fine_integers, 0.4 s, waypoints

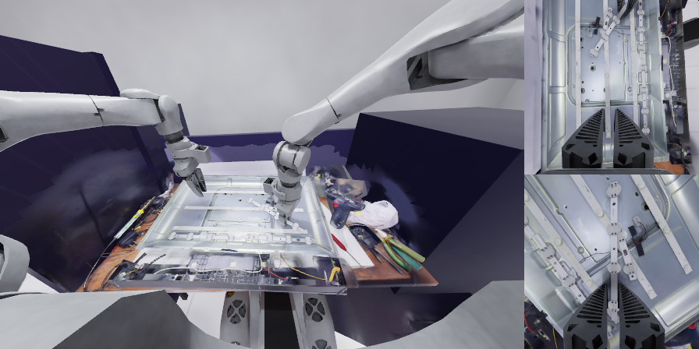R 204 -57 81, 22 -3 -97, 77 -61 20, 24. L 278 299 196, 9 -9 -99, -99 10 -10, 24. Base. Camera -236 26 565, 87 2 -50, -1 -100 -5
20423,-5705,8081,26945,13185,2809,2367,27815,29882,19634,-20965,23195,-1950,2387,0,0,0

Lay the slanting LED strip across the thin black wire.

20478,-5734,7830,26933,13201,2867,1876,27792,29973,19610,-20886,23129,-2085,2319,-25,14,0
